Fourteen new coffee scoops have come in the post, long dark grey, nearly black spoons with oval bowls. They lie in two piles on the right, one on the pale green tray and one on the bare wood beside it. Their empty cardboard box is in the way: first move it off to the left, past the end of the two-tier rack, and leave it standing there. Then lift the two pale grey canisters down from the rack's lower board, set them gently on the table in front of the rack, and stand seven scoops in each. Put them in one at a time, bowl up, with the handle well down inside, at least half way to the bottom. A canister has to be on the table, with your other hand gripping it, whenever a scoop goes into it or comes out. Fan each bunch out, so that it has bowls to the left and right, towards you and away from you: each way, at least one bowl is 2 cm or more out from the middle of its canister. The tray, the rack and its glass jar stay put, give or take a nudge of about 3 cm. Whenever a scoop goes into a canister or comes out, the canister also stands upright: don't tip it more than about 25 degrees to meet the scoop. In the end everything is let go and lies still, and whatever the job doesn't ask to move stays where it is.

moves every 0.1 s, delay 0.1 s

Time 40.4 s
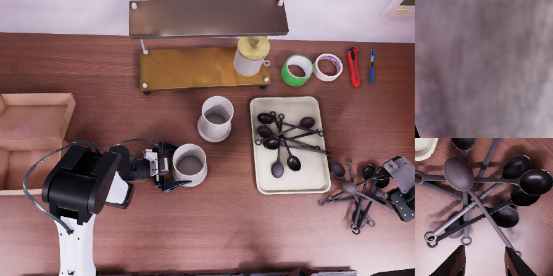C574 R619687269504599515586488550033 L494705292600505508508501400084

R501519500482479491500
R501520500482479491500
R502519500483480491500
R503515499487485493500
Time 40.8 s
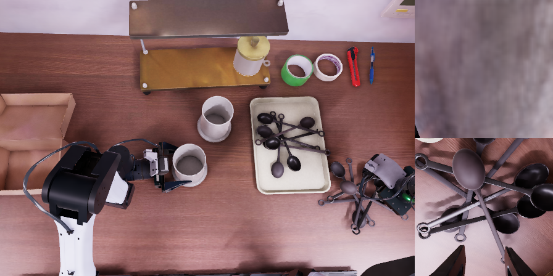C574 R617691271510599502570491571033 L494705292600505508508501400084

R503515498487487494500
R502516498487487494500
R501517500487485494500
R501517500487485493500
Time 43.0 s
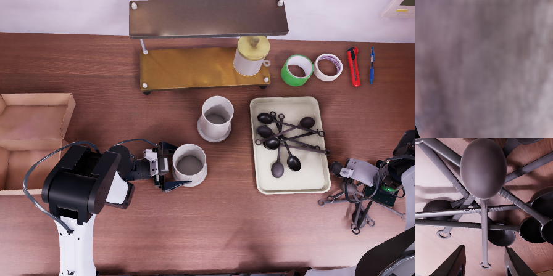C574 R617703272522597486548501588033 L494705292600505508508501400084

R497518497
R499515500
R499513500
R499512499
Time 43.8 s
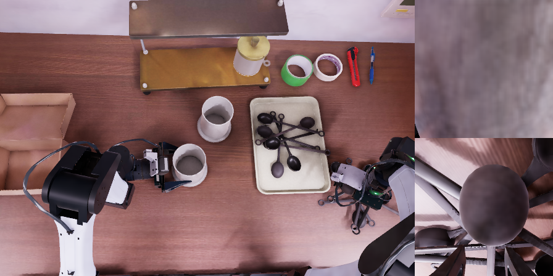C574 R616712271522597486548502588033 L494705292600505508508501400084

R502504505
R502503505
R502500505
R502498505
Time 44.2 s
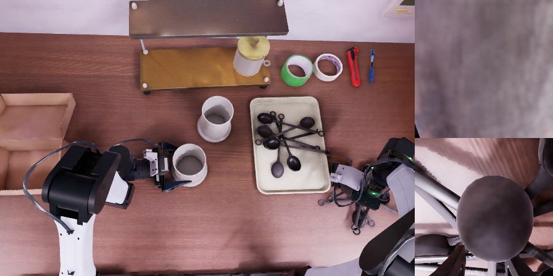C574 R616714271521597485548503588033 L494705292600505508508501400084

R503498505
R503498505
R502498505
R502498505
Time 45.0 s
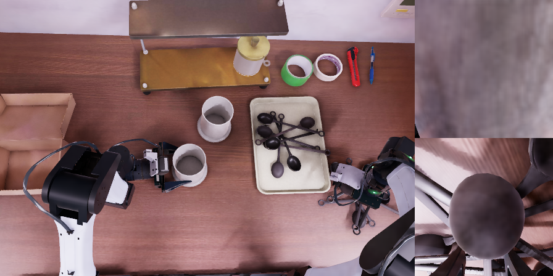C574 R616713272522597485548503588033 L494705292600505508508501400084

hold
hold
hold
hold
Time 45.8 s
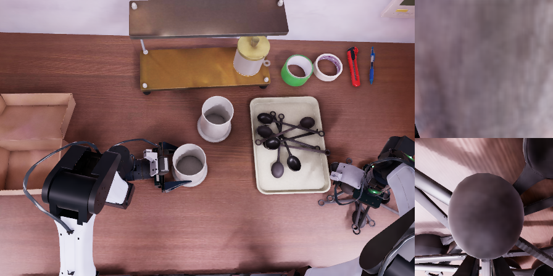C574 R617713272522597486548502588011 L494705292600505508508501400084

R500499499500500500489
R501496500
R503492501
R504486503
R504481503
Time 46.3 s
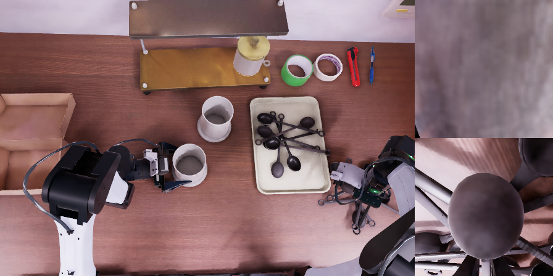C574 R617712273522597486548502588011 L494705292600505508508501400084

R503474502
R502467501
R501462500503500498490
R500461500503500497490
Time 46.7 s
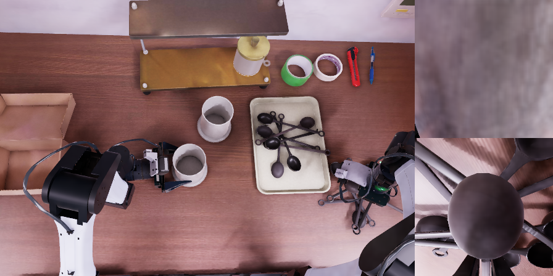C574 R617706272521597484548504588011 L494705292600505508508501400084

R501473500503500498490
R501484501
R500492500
R500494499
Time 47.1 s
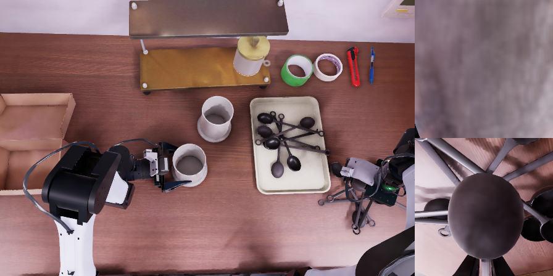C574 R617699272522597486548502588011 L494705292600505508508501400084

R500494499
R500494499
R500494499
R501495500
R501497500
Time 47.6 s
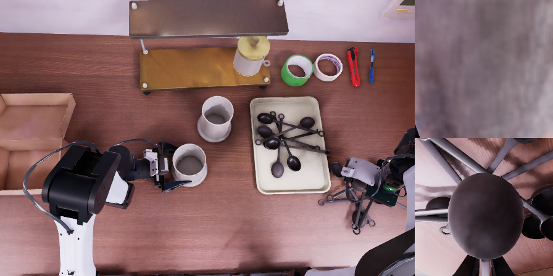C574 R617698272522597487548501588011 L494705292600505508508501400084

hold
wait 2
R489494501504500501490
R477489503508499503490
R465485503511499505490
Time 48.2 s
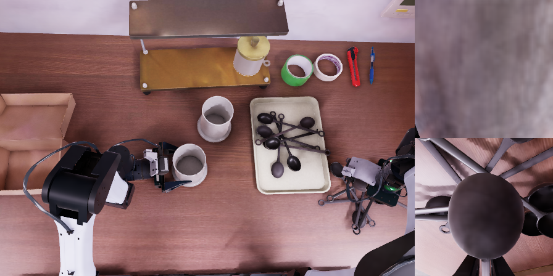C574 R616696273523597490548498588011 L494705292600505508508501400084

R456488501512499508490
R453491500512499509490
R464498499508500508490
R464498500507500509490
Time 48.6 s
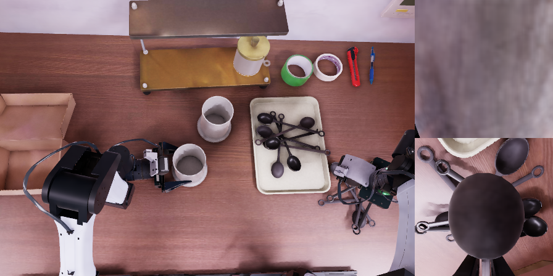C574 R605688275521598506545485588011 L494705292600505508508501400084

R460498499507499511490
R454494500509499512490
R464497500508499510490
R463498500507499511490
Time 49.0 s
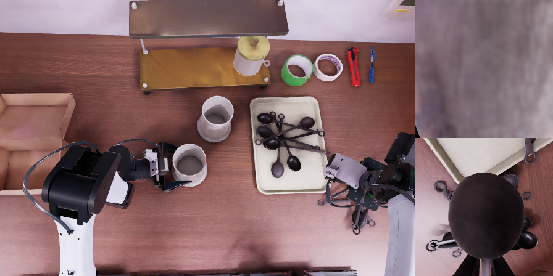C574 R595683276514597518544478587011 L494705292600505508508501400084

R459499499506499512490
R454495500508498513490
R465498499506499511490
R464499499505499513490
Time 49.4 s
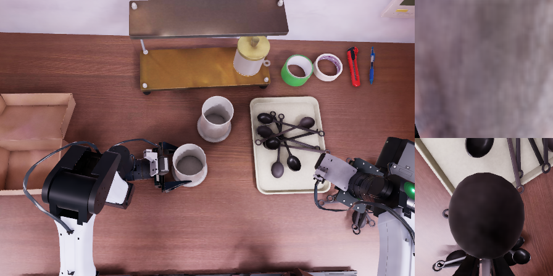C574 R584678278506595530543471585011 L494705292600505508508501400084

R460499499504498514490
R453496500505496516490
R465499499503498513490
R465500499502498514490
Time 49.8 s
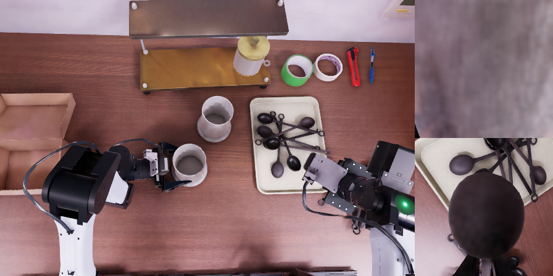C574 R573673279495592539543466584011 L494705292600505508508501400084

R461500499502497515490
R454497499503495517490
R452495500504495518490
R451495501503494519490
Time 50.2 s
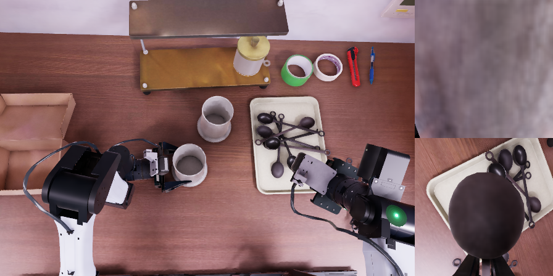C574 R561668280483587545542465584011 L494705292600505508508501400084

R452495501502494518490
R452496501501494519490
R452496501500493519490
R455497500499493519490
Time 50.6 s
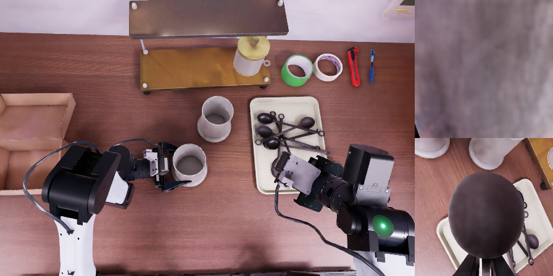C574 R547663282466579551540463584011 L494705292600505508508501400084

R454497499498492519490
R453497498497492519490
R455498498496492517490
R456499497495491517490
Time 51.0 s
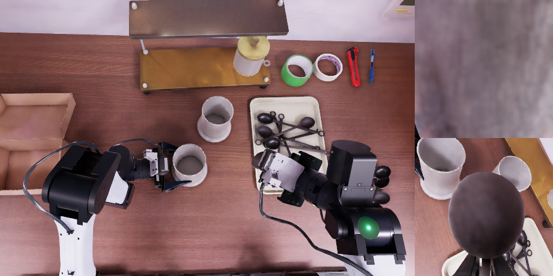C574 R532657284447568550537465586011 L494705292600505508508501400084

R455499498494490517490
R458503498492490516490
R457504498491489516490
R455502498491488516490
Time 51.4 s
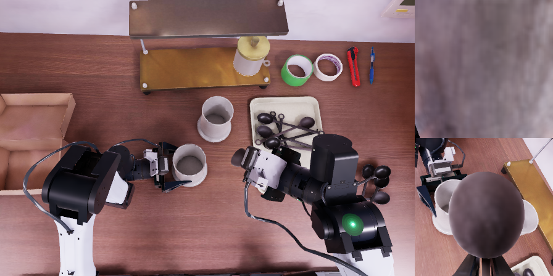C574 R520653285434559546532468589011 L494705292600505508508501400084

R459503497491488514490
R458502497490487514490
R456499498491486514490
R460498498491487513490
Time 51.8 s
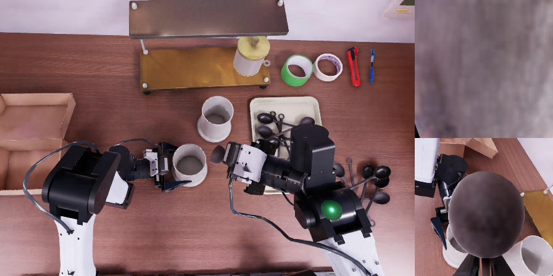C574 R507651285421550535525474593011 L494705292600505508508501400084

R459494498491486513490
R457491499492485513490
R461493499492486512490
R472512497494490507490
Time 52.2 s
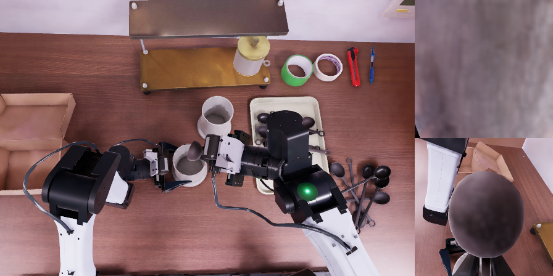C574 R493648287410539520512480597011 L494705292600505508508501400084

R480529497497493503490
R487546495499496499490
R492561494498498496490
R496564495499500494490
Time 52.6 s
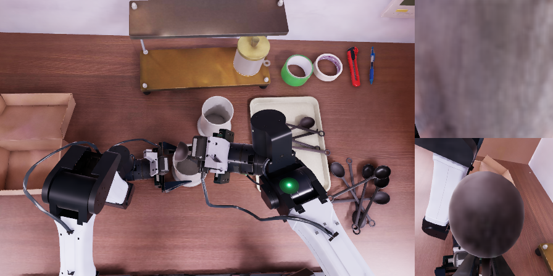C574 R488652286407534517508475597011 L494705292600505508508501400084

R498562497501501493490
R499549498499501493490
R499546498499501494490
R499542498501501495490
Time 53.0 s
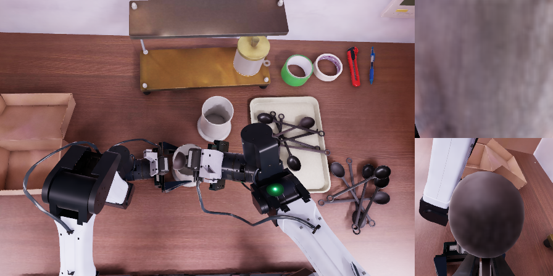C574 R488665286409537519508471595011 L494705292600505508508501400084

R499544496500500494490
R500541496498500494490
R500535497499500495490
R500532497499501496490
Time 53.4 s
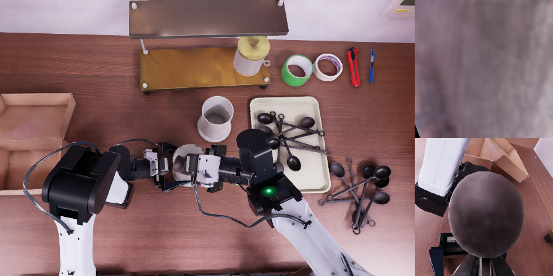C574 R487672286410538520508468594011 L494705292600505508508501400084

R500531496498500496490
R500531495498500496490
R500530495498500496490
R500529494498500496490
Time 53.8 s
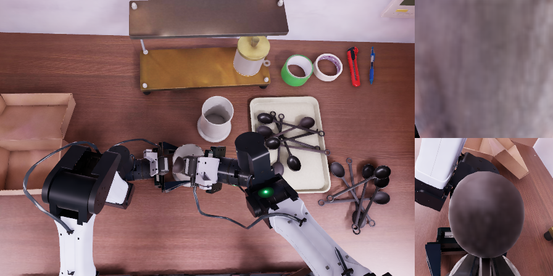C574 R487676286410539522508466594011 L494705292600505508508501400084

R500529495497500496490
R500526495497500496490
R501523495497500496490
R501520495497500497490
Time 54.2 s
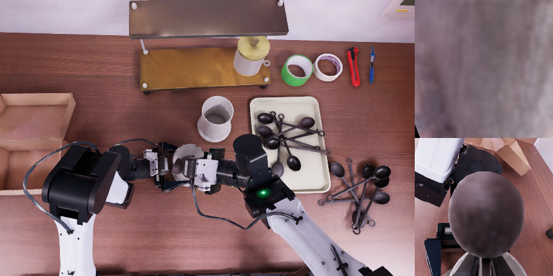C574 R487678286411540522508465593011 L494705292600505508508501400084

R501519494497500497490
R500519494497500497490
R500519494497500497490
R500515496497500498490
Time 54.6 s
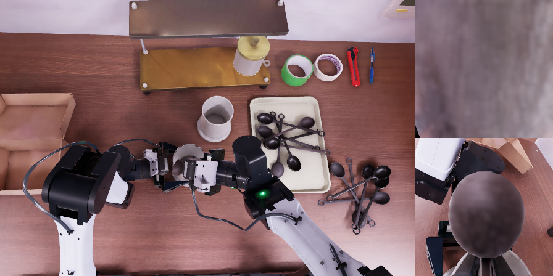C574 R487680286411541522507465594011 L494705292600505508508501400084

R501509498
R500504499
hold
hold
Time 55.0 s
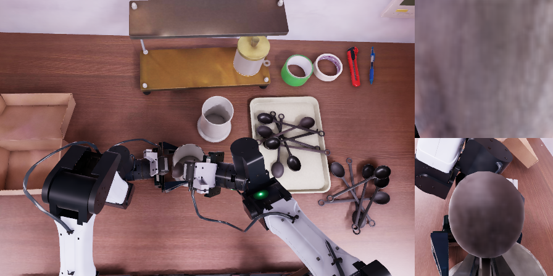C574 R487683285412542521507467594011 L494705292600505508508501400084

hold
hold
hold
R500500500500500500531
R500500500500500500531
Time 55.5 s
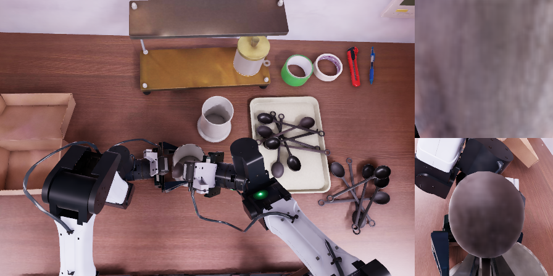C574 R487683285412542521507467594016 L494705292600505508508501400084

R500500500500500500521
hold
hold
hold
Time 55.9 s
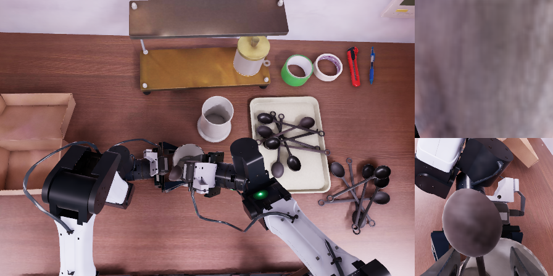C574 R487683285412542521507467594041 L494705292600505508508501400084

R510495498
R520490496
R529484493
R532474495503499502500
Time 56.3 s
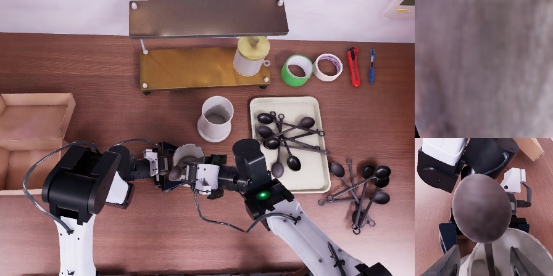C574 R492684283413546520507471595041 L494705292600505508508501400084

R535473494503500502500
R537474494502501502500
R525477497504500503500
R522482501500504503500
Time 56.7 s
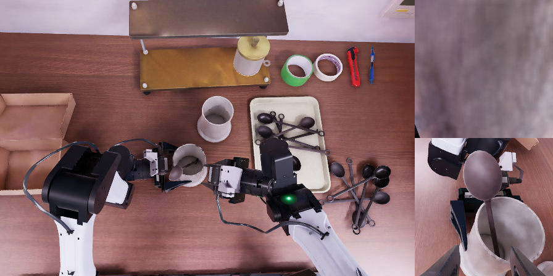C574 R503680281415548522510474596041 L494705292600505508508501400084

R525489502494509501500
R531492505490515500500
R532492506490517499500
R534494507488519498500
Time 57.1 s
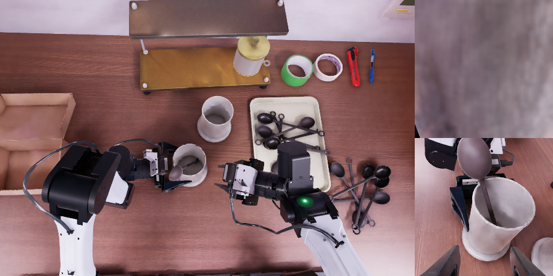C574 R511680280418550526519482597041 L494705292600505508508501400084

R535495508487520498500
R535494510488521498500
R535492511489521498500
R536491511489522498500
